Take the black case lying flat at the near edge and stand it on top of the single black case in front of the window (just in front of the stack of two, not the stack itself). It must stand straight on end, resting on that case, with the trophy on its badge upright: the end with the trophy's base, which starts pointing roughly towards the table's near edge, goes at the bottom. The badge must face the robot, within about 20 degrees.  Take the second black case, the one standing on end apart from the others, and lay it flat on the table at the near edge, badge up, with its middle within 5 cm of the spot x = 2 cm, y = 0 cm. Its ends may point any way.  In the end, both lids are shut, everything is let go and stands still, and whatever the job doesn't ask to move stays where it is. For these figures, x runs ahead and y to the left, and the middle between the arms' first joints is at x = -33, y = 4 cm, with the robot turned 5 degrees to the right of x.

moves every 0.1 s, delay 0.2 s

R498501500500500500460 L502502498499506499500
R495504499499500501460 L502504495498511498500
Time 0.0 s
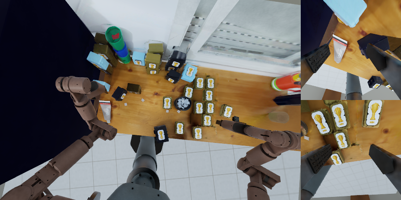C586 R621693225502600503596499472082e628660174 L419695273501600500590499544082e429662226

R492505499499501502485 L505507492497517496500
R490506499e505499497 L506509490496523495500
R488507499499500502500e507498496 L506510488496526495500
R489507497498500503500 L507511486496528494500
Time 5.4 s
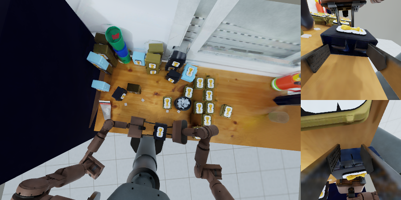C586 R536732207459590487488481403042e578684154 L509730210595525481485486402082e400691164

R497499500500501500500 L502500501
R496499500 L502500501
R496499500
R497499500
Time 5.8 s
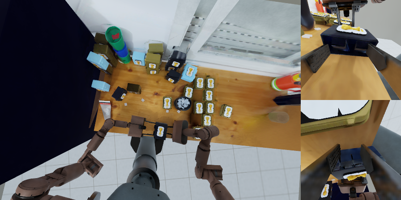C586 R537732208459590489485481403042e579685153 L510730211595525481484486402082e398692167

R497499500
R497499500
R497499500
R497499500
R497499500
R497499500
R497499500
R497499500
R497499500
R497499500
R497499500
R497496500500501503500 L502497500
R496494500501502506500 L502495500500500498500
R496490499501503510500 L503490500500500496500
R497487499501503514500 L504486501499499495500
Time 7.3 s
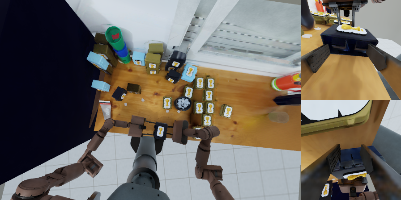C586 R537731208457590490485481403042e579685152 L510730211595525481484486402082e398692167

R498483500502504517500 L504480501499499494500e494500502
R498479500502505519500 L504477501498499493500e493500502
R499475501502505520500e510505488 L504474502498499493500
R499472502502505520500e509504490 L505471503499499493500
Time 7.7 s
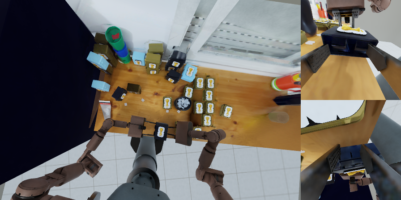C586 R537725208436577496485482403042e582687148 L511722211597517482484486402082e397692167

R500465506503504518500 L505463506500499494500
R501458509503503517500 L506456510500499496500
R503457518505502513500 L508456518504500497500
R504459526507502509500 L509458525507500497500
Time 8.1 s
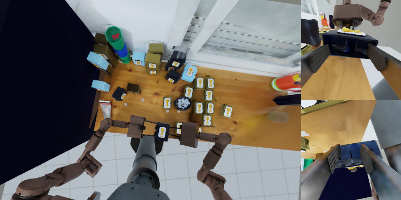C586 R537713210420560503484483403042e584688146 L512710213598509483484486402082e396691168

R505461532509501507500 L510461532509500497500
R505464535510501505500 L510464535510500497500e504497537
R506468538511501502500 L511468538512500498500e504495541
R507471540513500499500 L511472541514500499500
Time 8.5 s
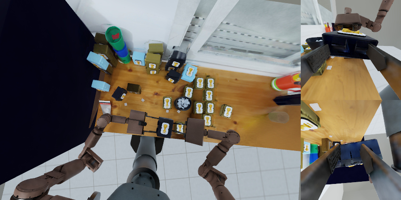C586 R540697221414549511483492402042e586685154 L515694224598507484484496401082e399691177

R508475541515500497500 L511476541517500501500
R508479541517501495500 L511479542519500502500
R507483539517502494500 L510483540519500503500
R506485536517502494500 L509486538519499503500
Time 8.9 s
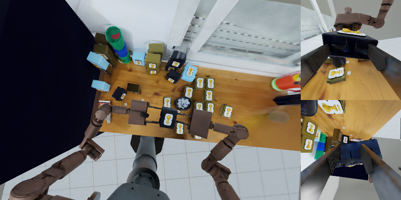C586 R544686239415548522483514403042e589681165 L519683241598510485484518403082e402688194

R505489535516503494500 L508489536520499503500
R505491534516503495500 L508492536519498504500
R505494532516503495500 L508495534519497504500
R505496531516503494500 L507496533519497504500
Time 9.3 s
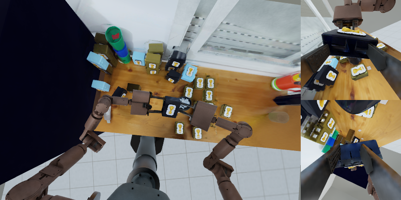C586 R548681257422549540482544412042e590678169 L523678259598520492483548414082e405682208

R504497529515503494500 L506497530518496504500
R504497528515504494500 L506497528518495503500
R504497527515504494500 L506499527518494503500
R503498526515504495500 L506499526518494503500
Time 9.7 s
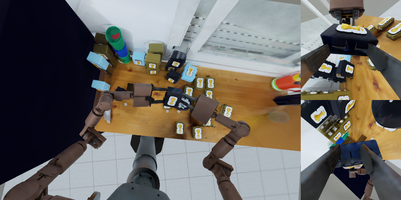C586 R551679270430545555485566427042e589678168 L525677273596526505485569429082e407679214

R503498527515504495500 L506498526517493503500e502500500
R504499527515505495500 L506499527517492502500e502501499
R504499529515505495500 L506500529518492502500
R504501531514504495500 L507501531516491501500
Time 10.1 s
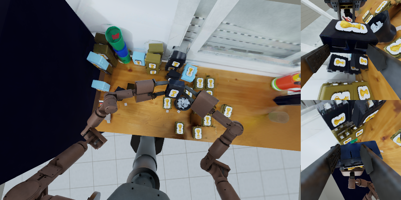C586 R554677281437537568488582444042e586680166 L527676283594527521487584447082e409679214

R505502531514504496500 L507503531515491500500
R504504531513505496500 L507505530515491500500e507500498
R504506529511505497500 L506507529513492500500e504499501
R503507527510503498500 L506508527512493499500
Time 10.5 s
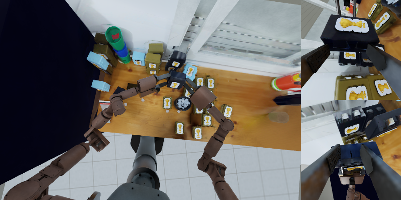C586 R557678296446524580493594467042e582679166 L530677298589520541492595471082e414680211

R502508524508502498500 L506508523509494499500
R503508521506502499500 L505509520506495499500
R502508517504502500500 L504509517504496499500
R501509515 L504509514503497500500
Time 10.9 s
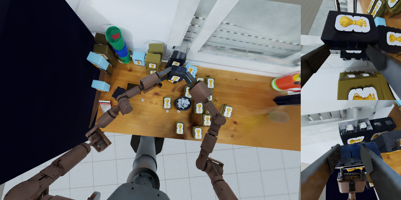C586 R559682306450516585496598479042e579678169 L532682309585513552495599484082e416679212

R500508510501501500500 L503509509e497494512
R500507506 L502507505e494495512
R498505502e506500501 L501504502
R498501501e506501499
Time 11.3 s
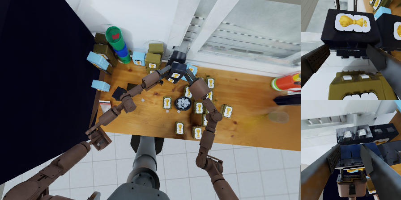C586 R560686311452515586496598481042e579676172 L533686313583511554496599485082e417677215

hold
hold
hold
hold
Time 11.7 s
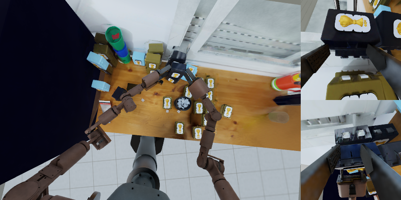C586 R560686311452514587496598481042e580676172 L533686313583511554496599486082e416676216

R499501498 L501501499501500499500
R499502497501500500500 L501503498
R499503497 L501504497
R499503498501499500500 L501503498501500499500
R499503499 L501503499
R499504499 L500505499
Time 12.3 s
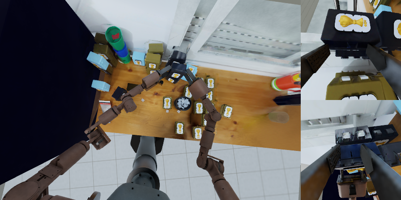C586 R561687311452513587497599484042e580676172 L533687313583509555497599489082e415676217

R498503499 L500504499
R498503500 L500504500
R500502499e506502498 L499503500
R501501499e508502497 L498501500
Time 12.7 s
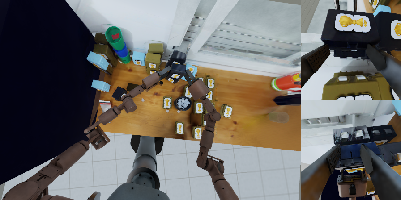C586 R560688311452513587497599484042e580676171 L533688312583508555497599489082e414676217

R503501498 L496500500
R506500498 L494501501
R509501498 L491500503
R512500498 L488500504
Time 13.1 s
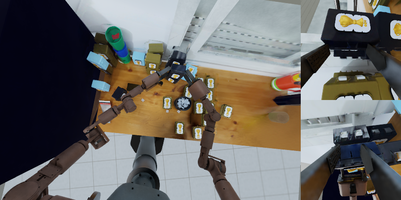C586 R560688310451513586496599483042e582677171 L533688312584508554497599488082e413676218

R514496493 L483498499499501502500
R516493488 L479496494498501504500
R517493486 L476498491495503508500
R517493486 L475502489491505511500e477499505
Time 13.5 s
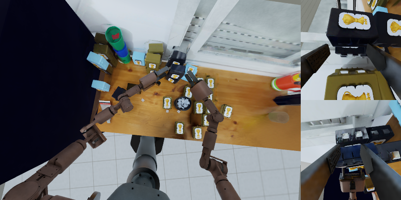C586 R565686307450512586496599483042e585678169 L527687311584511553495599487082e407677218

R517492486 L472503490485502512500
R516492486 L469505491479500512500
R517492486 L468505490476496510490e493490515
R517493486 L467503491474493509490
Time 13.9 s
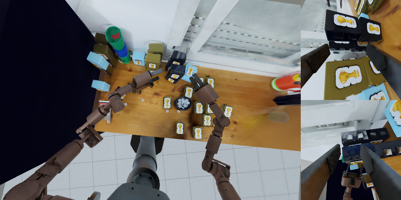C586 R570683302450512586496599483042e589680164 L517690306583534545480593468082e402677218

R515493488 L467503490475490509500
R513494490 L467502490476488508500
R508497494 L466503489477486508500
R503500498 L466501489477484508500
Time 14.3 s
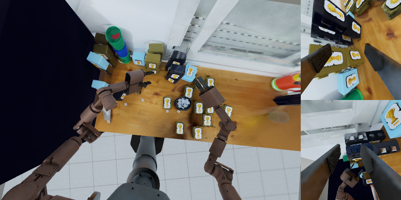C586 R576680296450513586496599483042e593682160 L503692302571560535475569432073e401672225

L467501489478483507500
L466501489479482508500
L465502487481480508500
L466501487482479508500
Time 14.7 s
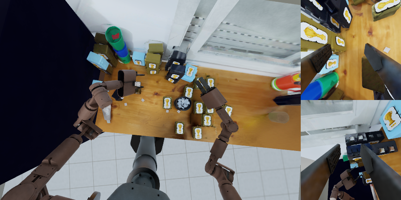C586 R578679295450513586497599483042e594683159 L486694296553581525493534406073e405667230

L466503487483478509500
L465502487485477509500
L466503486486476509500
L466504486487475509500
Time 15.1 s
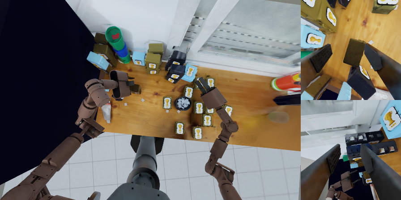C586 R578679295450513586497599483042e595683159 L473695291536591518520511403073e410664232

L467505485488476509500
L467506485489475509500
L471506487491477508500
L474506488492479508500
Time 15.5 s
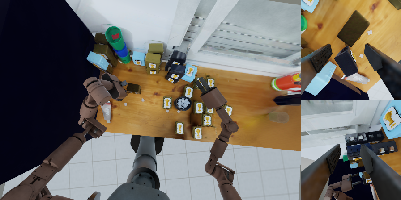C586 R578680295450513586497599483042e595683159 L456698284516598509559498419073e415663233

L478506490494482507500
L482505492496485506500e496500501
L486503493497489504500e493500502
L488502495497492503500
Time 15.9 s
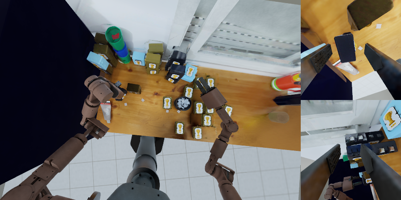C586 R578680295450513586497599483042e595683159 L447700280505600503578498437073e417663232

L494502498499495502500
hold
hold
hold
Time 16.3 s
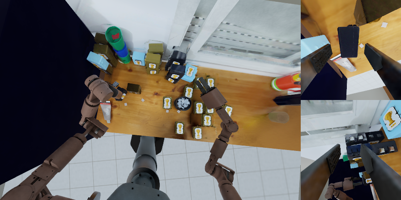C586 R578680295450513586497599483042e595683159 L444701278501600501584500446073e416663232

hold
L500505500
L500510500
L500512500
L500512500
L500512500e490503500
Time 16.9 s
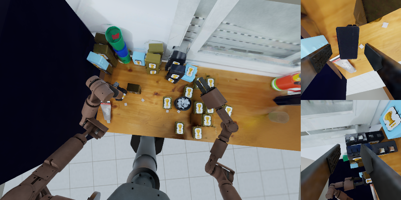C586 R578680295450513586497599483042e595683159 L444704278501600501584500446073e415664231

L500512500e489503500
L498512500
L499512499
L500512499
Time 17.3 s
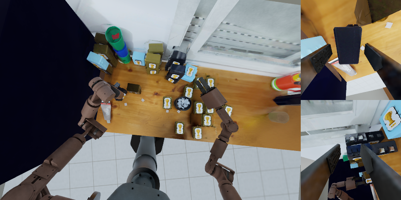C586 R578680295450513586497599483042e595683159 L444708279501600501584500446073e412665230

L500512500
L499507500499501500493
L499502500499500500493
L500500500500500500485
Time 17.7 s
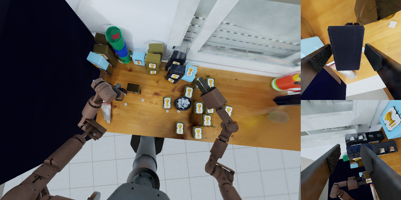C586 R578680295450513586497599483042e595683159 L444713278501600500584500446069e411667229

L500500500500500500485
L500500500500500500485
L500500500500500500485
L500500500500500500485
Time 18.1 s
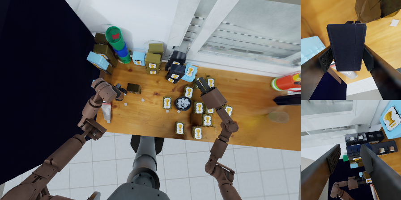C586 R578680295450513586497599483042e595683159 L444713278500600500584500445054e411667229

L500500500500500500493
L500500500500500500493
L500500500500500500493
hold
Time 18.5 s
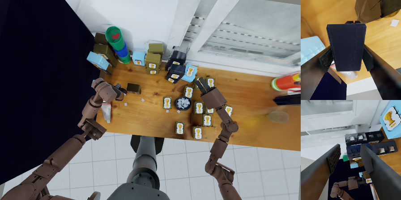C586 R578680295450513586497599483042e595683159 L444713278500600500584500445053e411667229

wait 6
L499491501501500501490
L498481502
L501472493498501500490
L503466484495502499490
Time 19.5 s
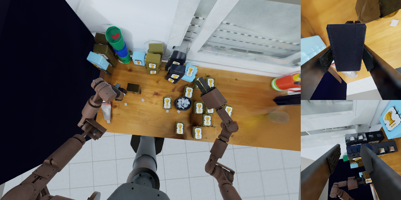C586 R578680295450513586497599483042e595683159 L443710279499600501584501446053e412666230

L517478470491507495490
L531492459489511491490
L540500460490508487490e509507491
L546502464491505486490e505508490
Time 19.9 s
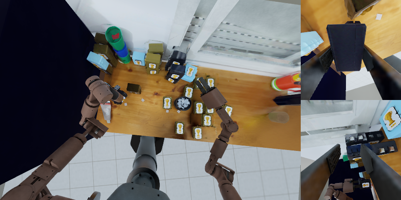C586 R578680295450513586497599483042e595683159 L448700269504600491580492440053e416663232

L548504468492503486490
L549505470492501485490
L551506471492499485490
L551507472492497485490e501514483
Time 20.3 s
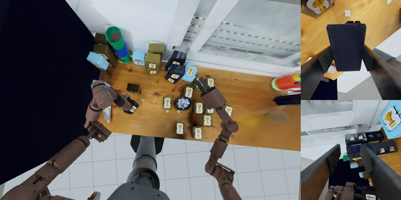C586 R578680295450513586497599483042e595683159 L467702254522595477571468438053e421667226

L552509473492495485490e495515483
L549511474492495486490
L550511474491494486490
L551511474490493486490
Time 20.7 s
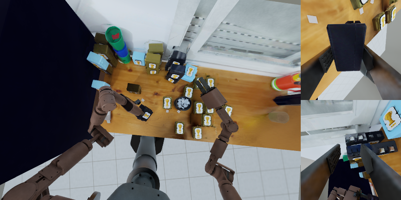C586 R578680295450513586497599483042e595683159 L491705242547583469564444448053e423673217

L547512476489493488490e497512481
L543512478490493490490e492511485
L531515483493495493490
L524516487494496494490
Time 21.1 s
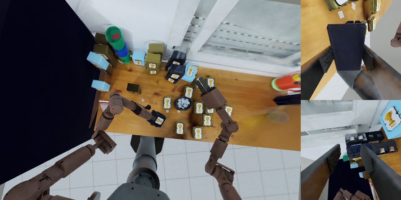C586 R578680295450513586497599483042e595683159 L510709234563569464557427462053e425678208

L513515493496498496490e488505499
L504514497e480503508
L498509500500500501529
L499502500501500500529
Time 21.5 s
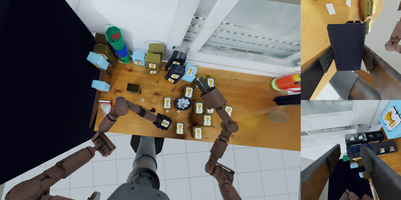C586 R578680295450513586497599483042e595683159 L518716229570561462553421470053e423681204

L500500500501500500511
hold
hold
hold
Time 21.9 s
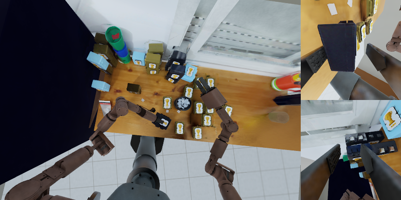C586 R578680295450513586497599483042e595683159 L518717229570561463553421470081e420681205

L495503503499500499500
L490506506
L485510508499500499500e478500510
L484512508499500498500e474500511
L483514509499500498500
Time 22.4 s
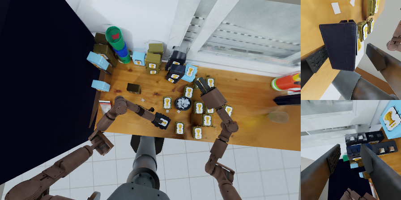C586 R578680295450513586497599483042e595683159 L515719231571559462552420471081e417681206

L486512508498500498500
L487506508
L487501508
L488498509
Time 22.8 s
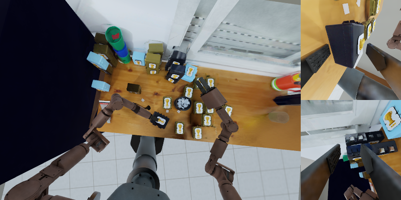C586 R578680295450513586497599483042e595683159 L510723233572557460550418472081e410681209

L488496509e486497509
L490489510e488496510
L492485510
L496486508
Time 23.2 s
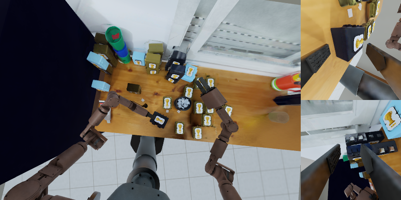C586 R578680295450513586497599483042e595683159 L505722237572557460550418472081e407680212

L497489505
L498494502
L500498501
hold
